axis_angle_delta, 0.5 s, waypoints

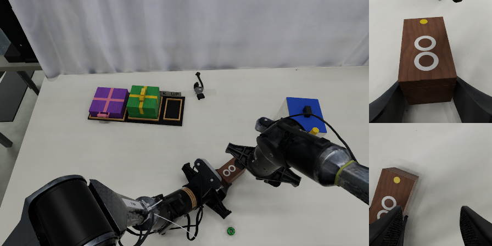R 314 -146 97, 16 -7 -99, -48 -88 -2, 55. L 316 -71 21, 57 -65 -50, -76 -65 -1, 42. Camera 75 18 655, 56 3 -83, 5 -100 0

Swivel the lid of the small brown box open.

right position: 2.6 3.2 -1.6; rotation: 0.08 0.16 -0.98 23.3; gripper: 5.6
left position: -0.6 -0.6 -0.2; rotation: -0.33 0.02 -0.94 1.7; gripper: 3.2
